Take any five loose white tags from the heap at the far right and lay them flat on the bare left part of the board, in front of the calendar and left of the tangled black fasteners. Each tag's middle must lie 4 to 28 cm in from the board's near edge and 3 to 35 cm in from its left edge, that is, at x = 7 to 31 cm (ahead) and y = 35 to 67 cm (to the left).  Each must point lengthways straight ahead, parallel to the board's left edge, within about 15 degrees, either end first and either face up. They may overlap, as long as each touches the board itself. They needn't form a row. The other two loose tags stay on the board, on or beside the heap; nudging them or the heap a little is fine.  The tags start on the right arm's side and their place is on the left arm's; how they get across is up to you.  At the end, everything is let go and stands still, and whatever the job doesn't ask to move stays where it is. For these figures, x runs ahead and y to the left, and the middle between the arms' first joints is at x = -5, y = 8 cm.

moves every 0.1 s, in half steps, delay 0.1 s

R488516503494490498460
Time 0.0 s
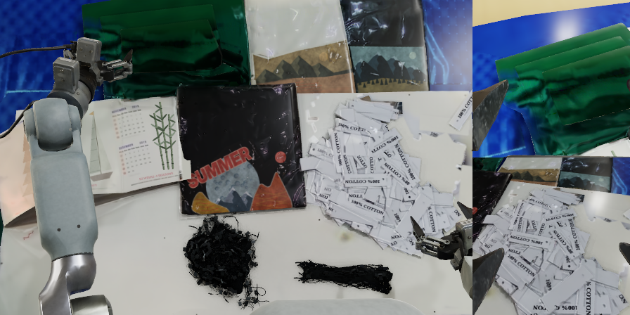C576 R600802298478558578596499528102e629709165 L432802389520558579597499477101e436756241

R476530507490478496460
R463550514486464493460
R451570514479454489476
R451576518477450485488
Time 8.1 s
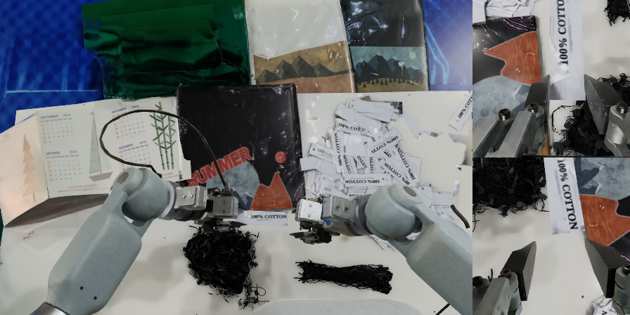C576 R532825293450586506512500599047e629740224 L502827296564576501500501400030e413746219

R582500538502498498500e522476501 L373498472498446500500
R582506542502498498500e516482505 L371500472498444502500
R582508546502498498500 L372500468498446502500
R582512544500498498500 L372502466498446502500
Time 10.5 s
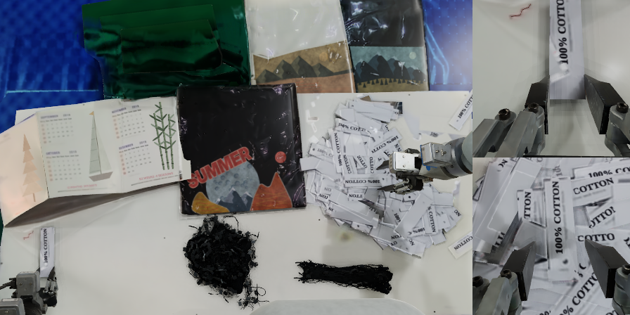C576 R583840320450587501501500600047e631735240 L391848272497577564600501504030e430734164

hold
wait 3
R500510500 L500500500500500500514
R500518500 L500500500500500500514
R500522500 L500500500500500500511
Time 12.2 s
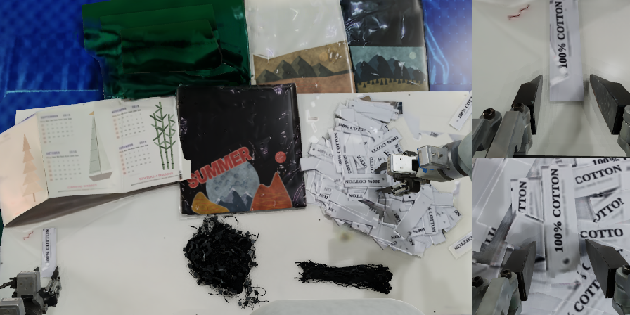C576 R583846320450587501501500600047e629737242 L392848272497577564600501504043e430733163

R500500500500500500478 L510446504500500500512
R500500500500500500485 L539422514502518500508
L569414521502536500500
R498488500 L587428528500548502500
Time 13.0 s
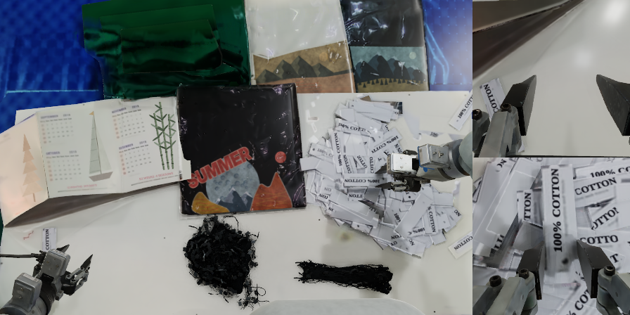C576 R581840319450587501502500600030e631736239 L418827280527577558590501457055e416721163

R436456461500502500500 L610482531500556498500
R426464455500504502500 L610486531500556500500
R424470454 L612488531502554500500
R424476454500502502500 L613494529502554498500
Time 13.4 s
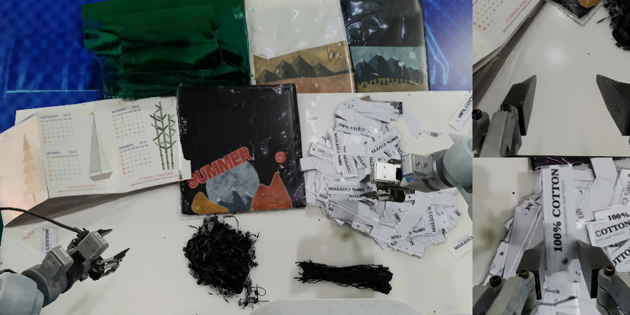C576 R567832310450587502504500600030e634734231 L443824286549577540562501421055e404723178

R424478456500504500500 L613496529500556498500
R424482456500504500500 L609500529500556500500
R420484456500504502500 L609500529502554500500
R420488456500504502500 L611502525502554498500
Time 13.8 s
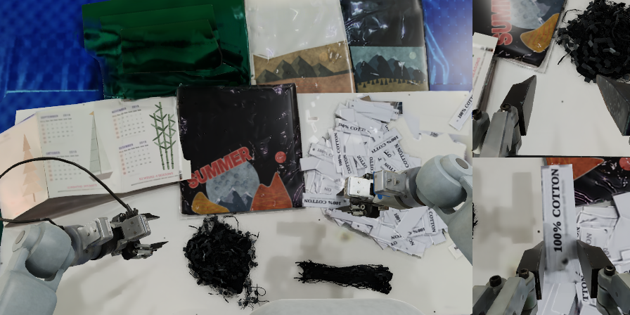C576 R554829304451587504508500600030e634735227 L463823290560577519530500405055e400729196

R420490458 L611504525502554498500
R418490460500504502500 L617506525500548500500
R416490462 L625508524500542500500
R424494468500502502500 L623508518502524498500
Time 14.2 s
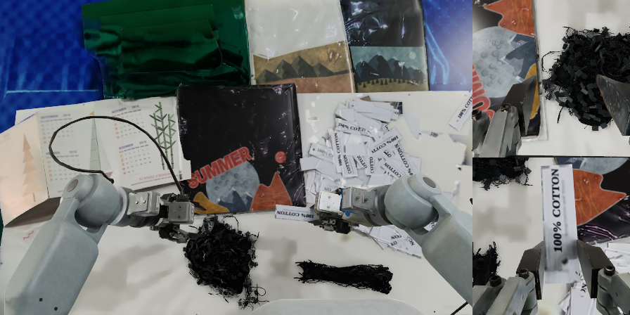C576 R537828295451587507512499599030e629740223 L490825294563578493489500401055e407742218

R435494479500502502500e463532488 L615510511500508498500
R453498488e467526490 L590512500
R466496494 L572506499
R486498499 L544506500
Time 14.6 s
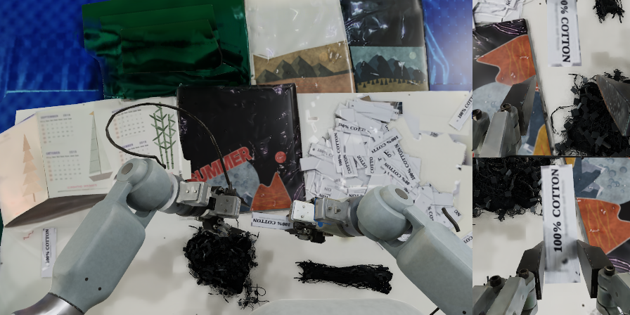C576 R527827293450587507513499599030e624745222 L507827295563577491485500401055e416749226

R494498498 L532504499
L514504501e500500506
L506502502e496496504
hold
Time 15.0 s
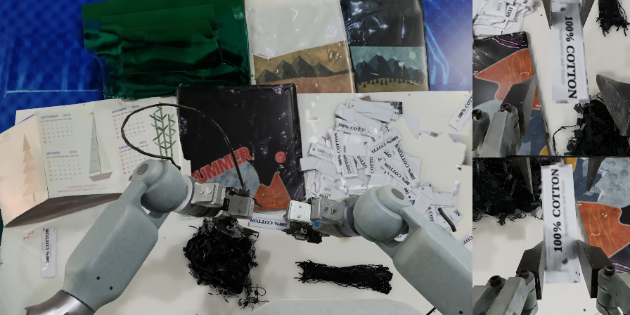C576 R526827293450587507513499599030e623745222 L513827295563577491485500401055e418750227

hold
hold
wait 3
L500500500500498500470
L498500500500500500470
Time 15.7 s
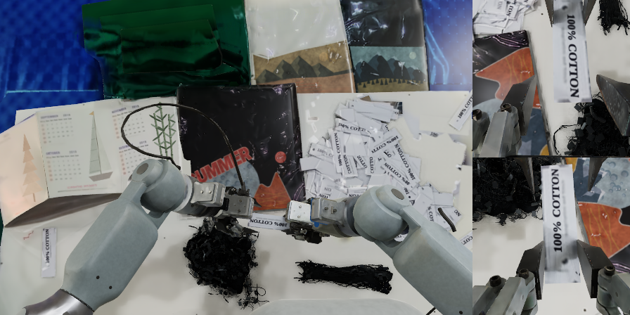C576 R526827293450587507513499599030e623745222 L512828295563577491486500401050e418750228

L498498498500500500480
L498498504502500500495
L498498504
L498498504
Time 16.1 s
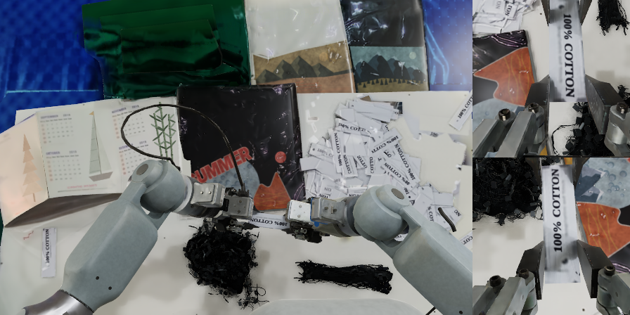C576 R526827293450587508513499599030e623745222 L512828295563577491485500401030e418750227

L498498504
L498500504502500500506
hold
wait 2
R502502498498502500518
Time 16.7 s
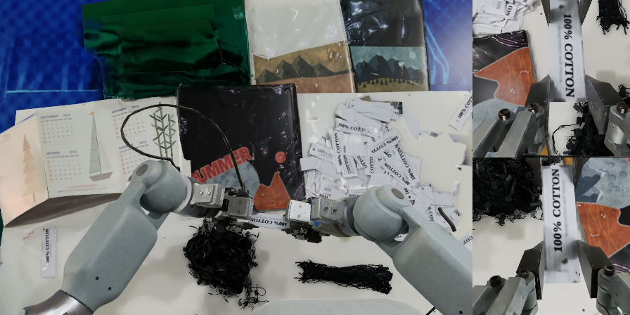C576 R526827293450587508513499599030e623745222 L512828295563577491485501401030e418750227

R502502498498502500518
R520494503500500500513 L476498501500496500500
R539486510 L456496498498494500500
R559484529502518506500 L418498494498472500500
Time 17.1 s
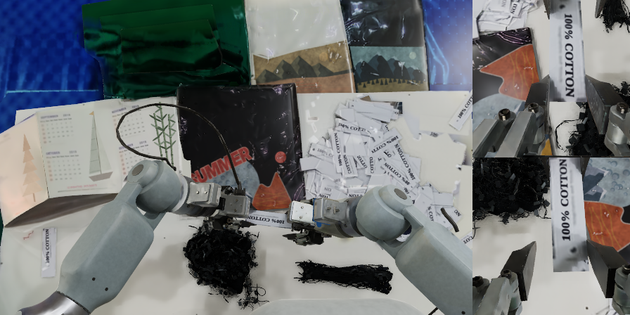C576 R528826292450586506513500599047e624744220 L509827296563577493488502401030e416749224

R564486547505534514500e511488433 L399496485498454498500
R568496551507544514500e496496422 L384502465496448500500
R560502549507548512500 L392500465496448500500
R554506548507548512500 L394502461496448500500
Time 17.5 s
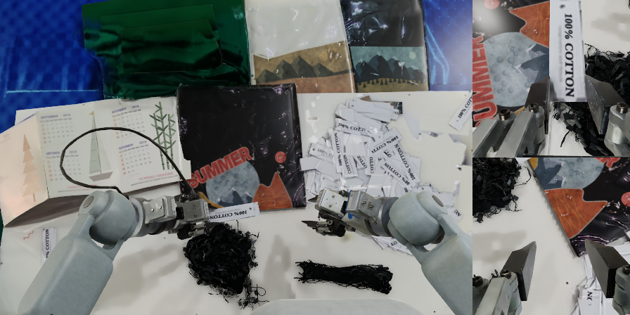C576 R539824300446581521536500593047e626742210 L487826296562577515521503402030e407740206

R550506552507548512500 L394504461496446500500
R552512552506548510500 L394508455496446498500
R553512554508548508500 L396508457496446498500
R553516554504548504500 L396512455496446498500
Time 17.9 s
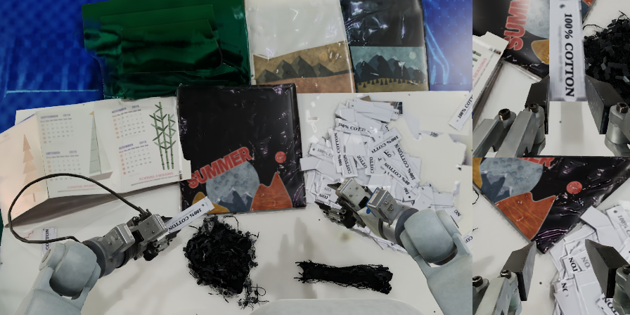C576 R549826310450575543565500576047e618745198 L464826292551576539558502419029e406730184

R551516554502548500500 L396512457496446498500
R549518556502548498500 L396516455496446498500
R547520554500550500500 L396516457498446498500
R547526554500550500500 L396522457498446498500
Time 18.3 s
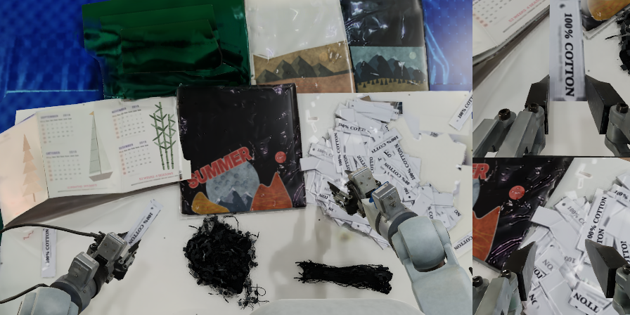C576 R559830322470575559589500545047e602752192 L439828285530576557588502452029e418725165

R545528554502550500500 L396528457498444498500
R536530542500542500500e441524519 L400534457498444498500
R530532533500536500500e461518524 L402540455496446498500
R521530525500524498500 L412552458496458498500
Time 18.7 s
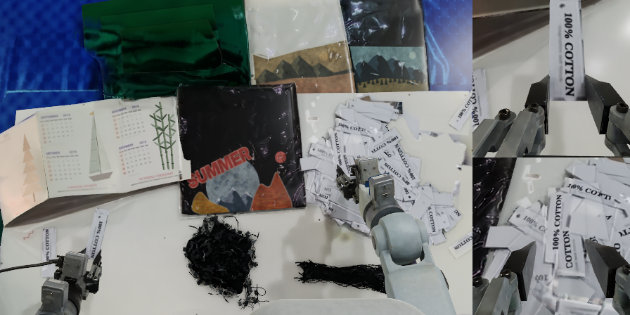C576 R567837330490574566599499516047e589757194 L416833278505576564600502491029e431727157

R507530514500514500500 L420558466498472498500
R510516510500508500500e519500515 L445562475500486498500e495520520
R510506504e539496512 L467562482
R508498506 L493550486
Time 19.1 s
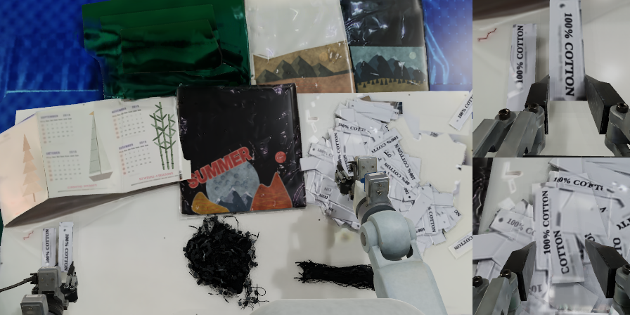C576 R567841331493575566600501509047e587758196 L403842274496576565600502503029e435730158

R502498506 L508536490
R506496506 L514520493
R508496506e518498505 L512510495
R506498504e518496505 L512506497
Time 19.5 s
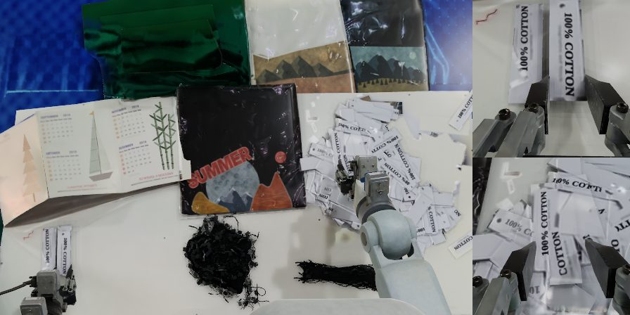C576 R567841332494575566600500509047e590758197 L401847273496576564600502504029e434733161

R502498504 L512506497
L514506495
L514504495
L510504498
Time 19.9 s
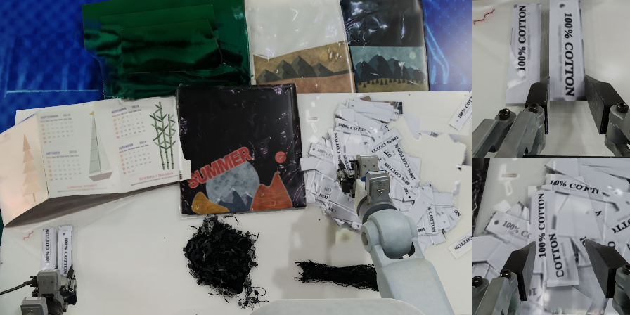C576 R567840332494575566600500509047e591758198 L402847273497576564600502503029e434733161

L506502498
L504502498
hold
hold
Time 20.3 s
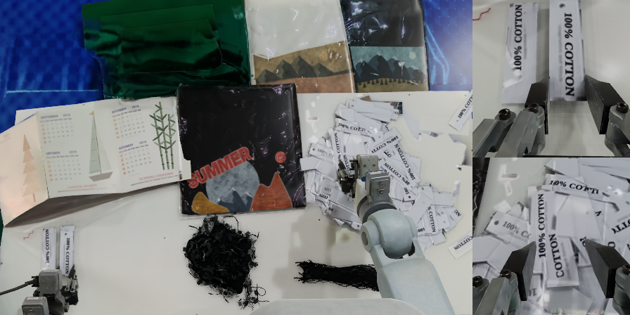C576 R568840332494575566600500509047e592758198 L403848273497577564600501503029e434733161

R500508500 L502502498500500498514
R500516500 L500502498500500500514
R500522498 L498500498500500500511
R498522498e521498513
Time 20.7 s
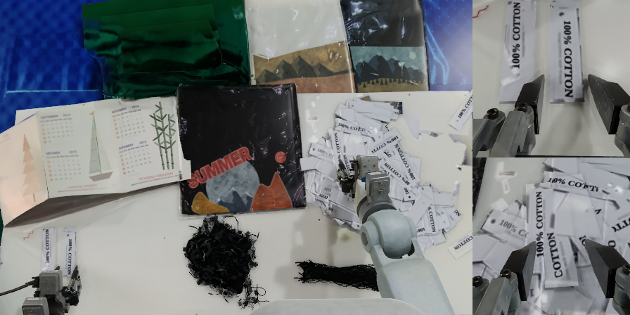C576 R568843332494574567600500509047e593758199 L403848272497577564600501503042e434733161

R496518498e527496515
R500514500
R498506498
R500502498
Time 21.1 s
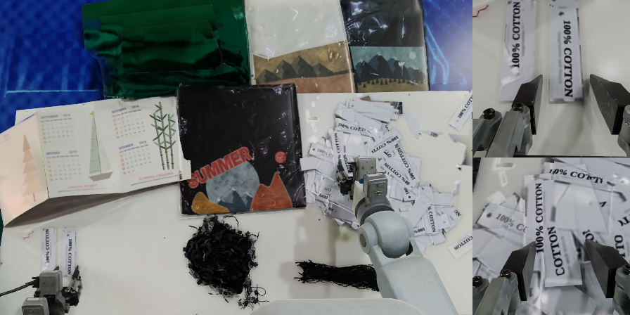C576 R568846332494575566600500509047e595757201 L403848272498577564600500503043e434732161

hold
hold
R498500500500500500478 L504470504500500500512
R498500500500500500478 L510442506500500500512
R498500500500500500485 L543418520500524502508
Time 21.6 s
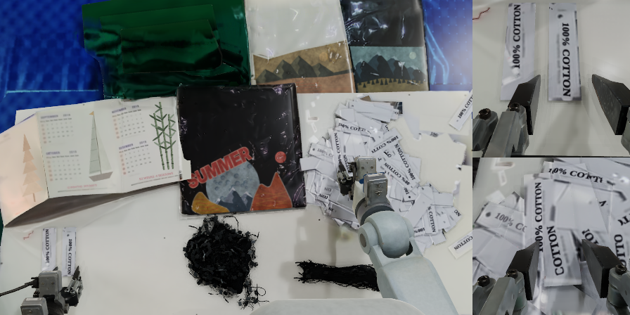C576 R568846332494575566600500509030e596757201 L404843272498577564600500503053e431729159

Re516496505 L573412529500546502500
R496482496e524492499 L590426536502556500500
R494462490 L602448533500558500500
R475446473502486500506 L608464533500560500500
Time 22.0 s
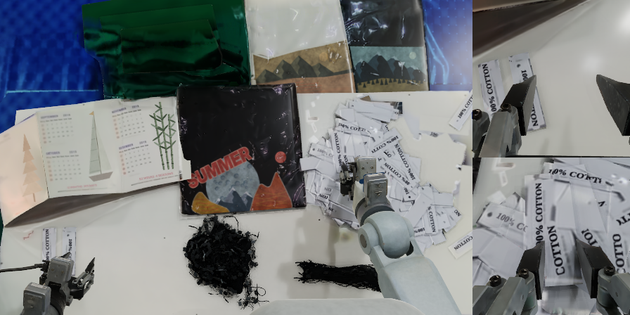C576 R567844332495575566600499509030e599756200 L418830278517577561596501472055e422722159

R464442456502474502500 L610470535500560500500
R457452444500460500500 L610480537502560500500
R451462442500448500500e611442509 L612484537502560498500
R451472440500444500500e611438527 L612490533500560498500
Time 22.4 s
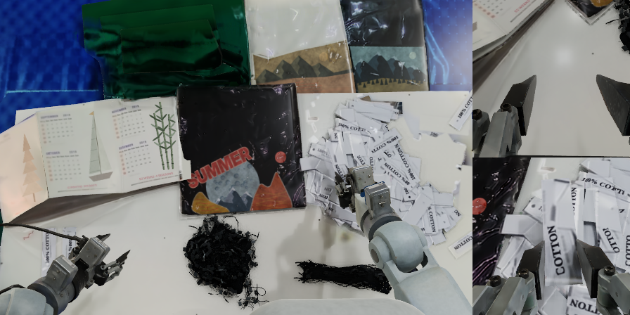C576 R559833321476574562593500536030e612748197 L443824285545577545571500430055e406721174

R449478440500444500500 L610492533502560500500
R445482441500444500500 L612496533502560500500
R447484442500444500500 L612500531500560500500
R447486444500444500500 L610502533502558500500
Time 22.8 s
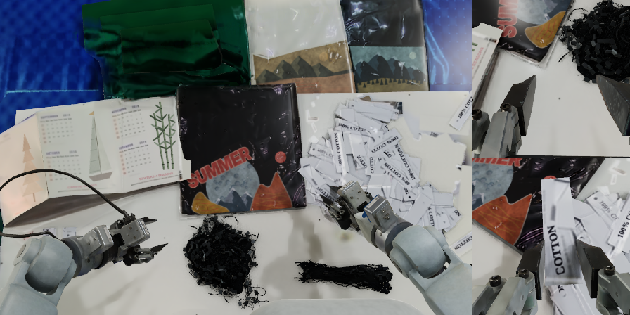C576 R547829308452574547570500571030e629738204 L465824289560577521534500406055e400728195

R445488446502444500500 L610502533502558500500
R444490449502444500500 L619504526502558498500
R442494451500446500500 L623506528502556498500
R448496464500454500500 L623510522502534500500
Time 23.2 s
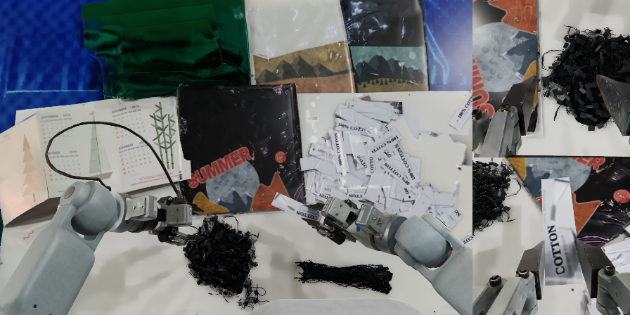C576 R537827298439574527540500592030e634735213 L485825293564577498497500400055e404739214

R453498474500460500500 L619510520502514500500
R459498488500472500500 L598510503
R464498498500484500500 L578506500
R480500501500494500500 L548506500
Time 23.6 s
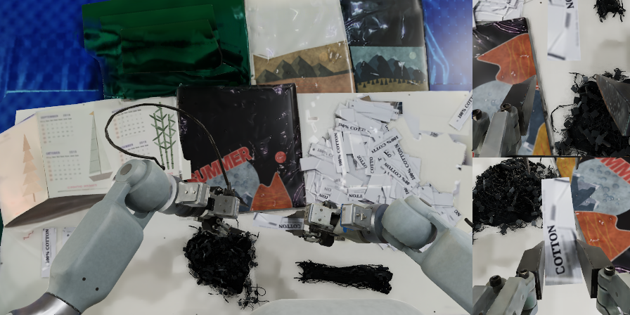C576 R527826293434574510514499599030e633737222 L508827295563577491486501401055e415748226

R494500500 L536504498
L516502503
L508500504
L502500504
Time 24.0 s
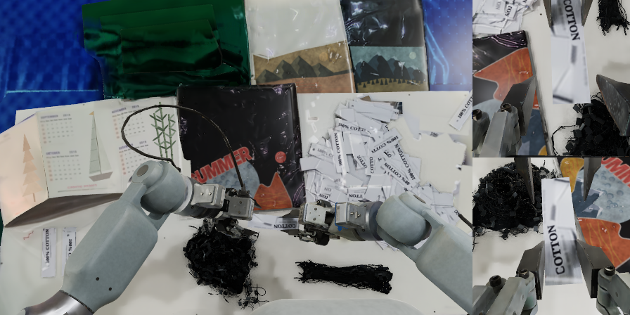C576 R525826293434574509513499599030e632738224 L513828295563577491485501401055e418750227

hold
L502500504
hold
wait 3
L498498500500500500470
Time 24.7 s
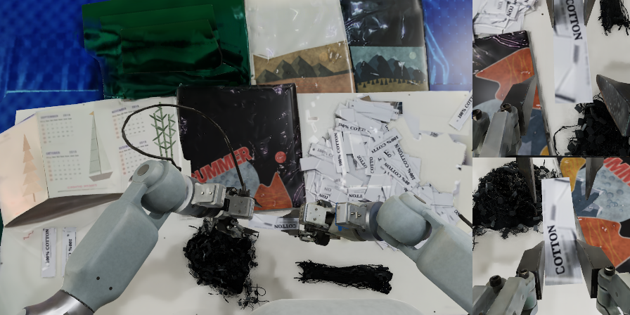C576 R526826293434574509514500599030e632737224 L513828295563577491486501401055e418750227

L496498502500500500470
L496498502500500500480
R498500496 L498498502500500500495
R498502496 L498498502
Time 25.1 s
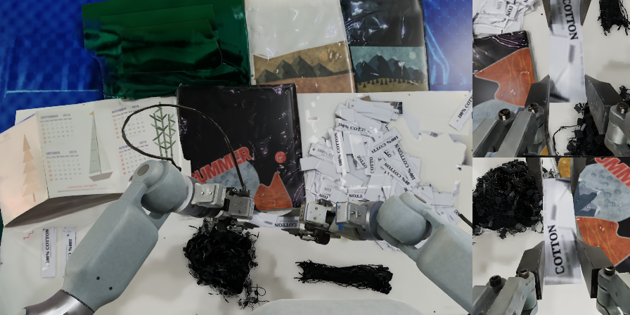C576 R526826293434574510514499599030e632737224 L513828295563577491485501401030e418750227

R498502496 L496498502
R498500496 L498498502
L498498504500498500506
L498498504
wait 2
R502502498500500500518
R502502498500500500518
R524494497500500500513 L476498503500496500500
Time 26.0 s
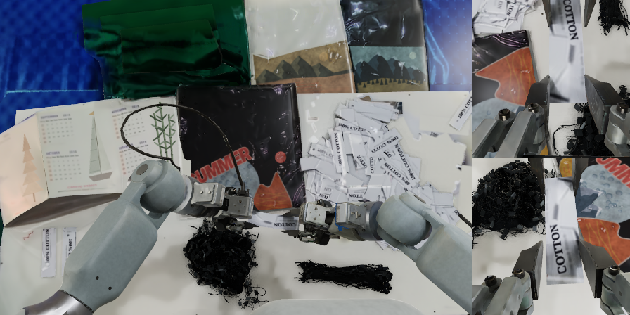C576 R526826292434574510514500599039e633737223 L512827295563577491486500401030e417750227

R548486500 L456496500500494500500
R574486505500522496500 L422498498500472500500
R586488508500544494500 L405498490500454500500
R580494502500554494500 L396504469496448502500
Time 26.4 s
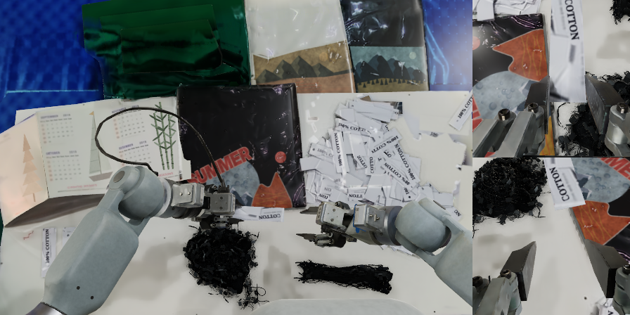C576 R539825292437576519529500596047e638730216 L497826298564577506506502400030e411745216

R568496501500558496500 L404500466498448500500
R562498499498558496500 L404500464498448498500
R564502501498556496500 L402504461496448498500
R564502505498558496500 L402506461496448500500
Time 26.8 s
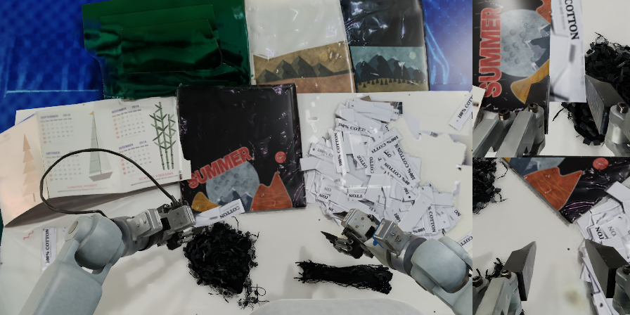C576 R552825293451578539562500578047e640725203 L479825294559576527540502408030e407737195

R566504503496558496500 L404508460498448500500
R566504505496558496500 L406510458498446500500
R568506509498558496500 L406512456496446498500
R566508509498558498500 L408514456498446498500
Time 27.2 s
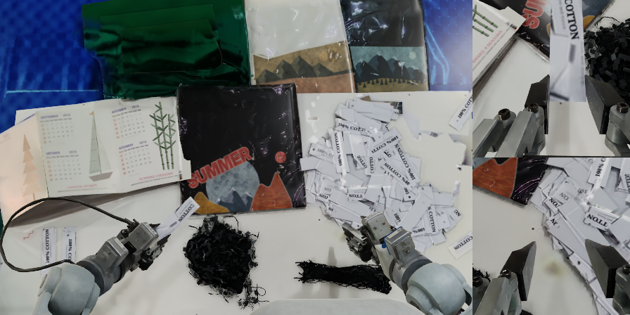C576 R567827293476581554591500541047e631727187 L456827288541576549576501435030e414728172

R568510507496560498500 L404516458498446500500
R568512509496560498500 L408520456498446498500
R568512509496560500500e437538475 L408524460498446498500
R570516509496560500500e441538489 L410534458498446498500
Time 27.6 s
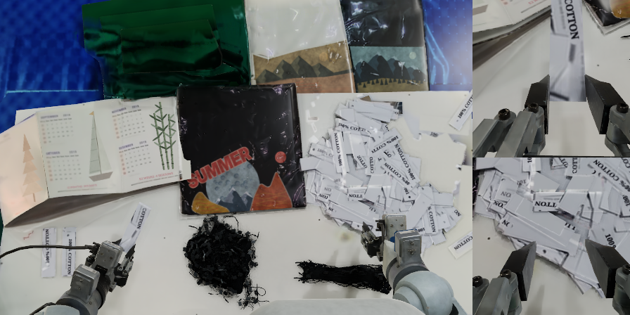C576 R578830294498583555600500504047e618734177 L438829283522576561594501465030e426726160

R571518511496560498500 L410538458498446500500
R566522509496560500500 L420550460498458500500
R568524509496560500500e429548515 L428560463498468498500
R560526509496552500500e449542526 L447562474498482498500e493516516
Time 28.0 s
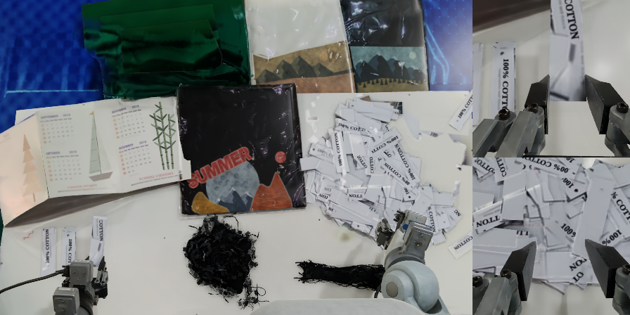C576 R593835294522586546590500457047e602744176 L418838275498576564600501501030e438729156

R549526510498544500500 L471560481e473512519
R534528506498532500500 L491548486
R524532503498520500500e497514524 L504536490
R516518503500510500500e515504517 L508518494
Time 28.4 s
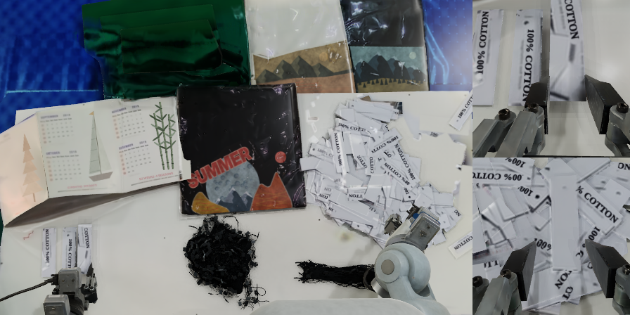C576 R599840295531587539579500438047e595750180 L413846273496577564600501504030e437731158

R510504502 L510508496
R506498502 L510504496
R506498502 L510504496
R506498502 L510504496
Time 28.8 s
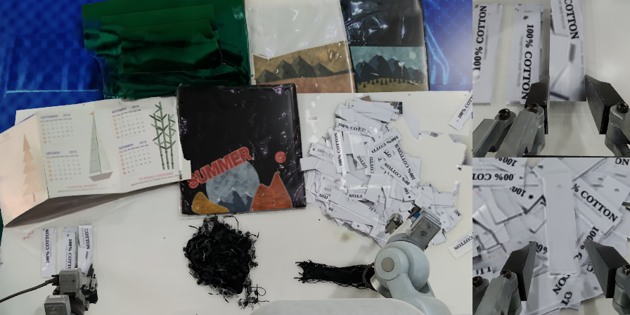C576 R600842295532587538577500437047e596750182 L413847273496577564600501504030e437732159

R506498502 L506504496
R506498502 L504502498
R504500502
hold
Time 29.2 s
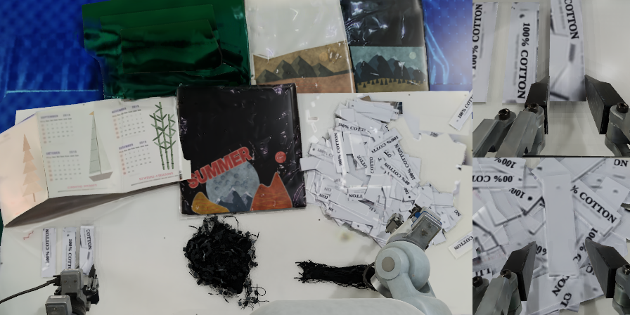C576 R600842295532587538577500436047e596750182 L414848273497577564600501504030e437732159

hold
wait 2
R502508502 L500500500500500500514
R504514504 L500500500500500500514
R504518504 L500500500500500500510
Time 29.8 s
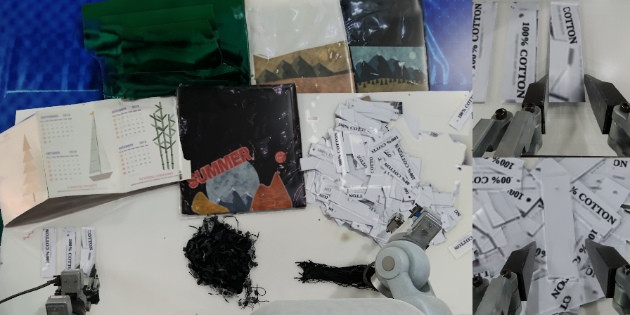C576 R601843296532587538577500436047e597750183 L414848273497577564600501504040e437732159

R502518502e515500511
R500516500e517500511 Le484492501
R498512500 Le482492501
R496506500
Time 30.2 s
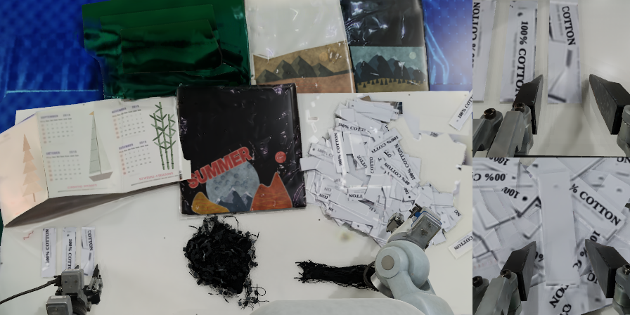C576 R601846296532587538577500436047e598750184 L414848273497577564600500504043e436731159

hold
hold
hold
hold
hold
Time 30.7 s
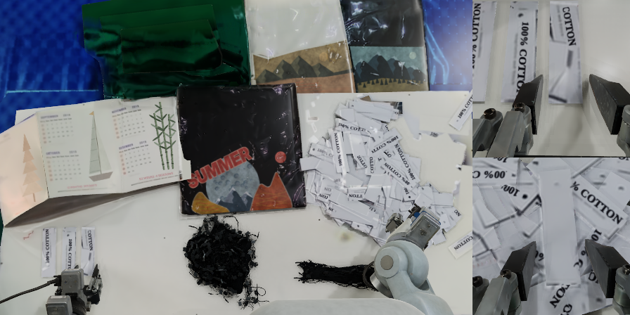C576 R601846296532587538577500436047e598751185 L414848273497577564600501504043e435731159

hold
hold
hold
R500502500500498500478 L502480500500500500513
R500502500500498500478 L506460502500500500513
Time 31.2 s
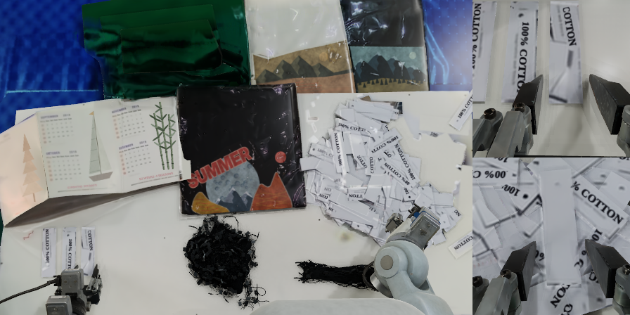C576 R601846296532587539577500436041e598751185 L415847273497577564600500504047e434729158

R500502498500500500485 L519436511500514500509
L533424518502526500500
R494482496 L543432524502536502500
R488464497 L553450520500540502500
